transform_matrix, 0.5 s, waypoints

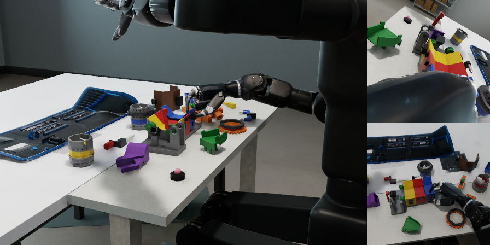R 460 18 67, 4 90 -44, 89 17 43, 21, tips -33 89 167, -36 134 178, -33 94 115, -52 95 113, -70 99 108. L 525 274 344, 61 -28 -75, 51 -59 63, 86, tips 2 72 167, 4 172 177, 14 99 111, 32 102 111, 50 107 111. Camera -226 1169 466, 50 -81 -30, -85 -53 0
right matrix: -0.457 0.889 0.037 0.460 0.407 0.172 0.897 0.018 0.791 0.426 -0.440 0.067; gripper: 0.021; thumb: -0.033 0.089 0.167; index: -0.036 0.134 0.178; middle: -0.033 0.094 0.115; ring: -0.052 0.095 0.113; little: -0.070 0.099 0.108
left matrix: 0.611 0.508 0.606 0.525 0.762 -0.586 -0.277 0.274 0.215 0.631 -0.746 0.344; gripper: 0.086; thumb: 0.002 0.072 0.167; index: 0.004 0.172 0.177; middle: 0.014 0.099 0.111; ring: 0.032 0.102 0.111; little: 0.050 0.107 0.111

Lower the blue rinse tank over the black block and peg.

right matrix: -0.446 0.895 0.033 0.460 0.413 0.173 0.894 0.018 0.794 0.412 -0.446 0.061; gripper: 0.000; thumb: -0.033 0.088 0.167; index: -0.036 0.134 0.177
left matrix: 0.612 0.508 0.607 0.525 0.762 -0.585 -0.278 0.274 0.214 0.632 -0.744 0.344
